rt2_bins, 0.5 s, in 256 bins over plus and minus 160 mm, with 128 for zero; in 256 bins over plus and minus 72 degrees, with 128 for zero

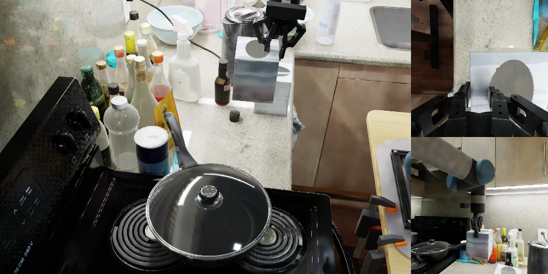R 465 -94 281, 8 2 -100, 99 7 8, 26. Camera 456 949 860, 14 -75 -65, -98 -18 0

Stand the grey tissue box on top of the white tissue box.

0 104 53 128 128 131 125 177
